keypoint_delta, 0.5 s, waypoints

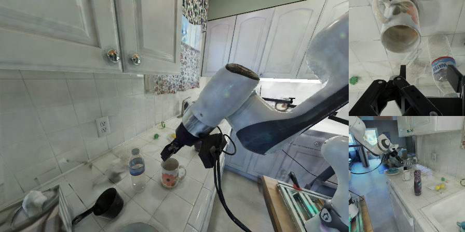R -9 276 345, -42 85 32, -61 0 -79, 61. Camera 471, 1 34 94, 100 -3 0

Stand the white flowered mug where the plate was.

R498503500507500505499501499
